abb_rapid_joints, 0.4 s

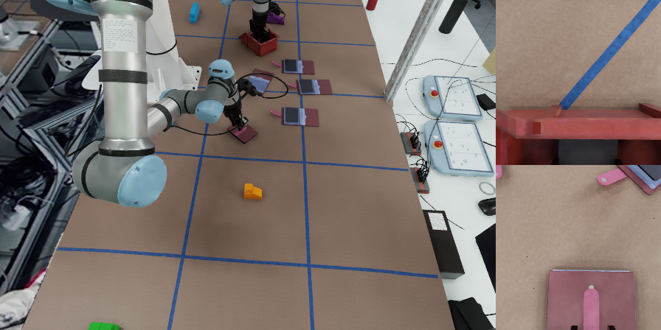R joints 24 -88 115 -64 100 27, 329 -284 59, 15 15 -98, 73 -68 0, 31. L joints -35 -101 -104 -107 -114 -105, 394 339 23, 0 0 -100, 63 -78 0, 54. Camera 407 -1153 1001, -2 59 -81, 100 6 1
T_ROB_R: MoveAbsJ [24.5,-88.5,115.5,-64.4,100.4,27.3], vmax, fine, tool0;
T_ROB_R: g_MoveTo 30.9;
T_ROB_L: MoveAbsJ [-34.9,-100.8,-103.6,-106.5,-113.6,-105.1], vmax, fine, tool0;
T_ROB_L: g_MoveTo 53.9;

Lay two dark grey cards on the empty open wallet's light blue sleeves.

T_ROB_R: g_MoveTo 31.4;
T_ROB_L: MoveAbsJ [-35.1,-100.6,-104.4,-106.0,-113.7,-105.0], vmax, fine, tool0;
T_ROB_L: g_MoveTo 13.6;
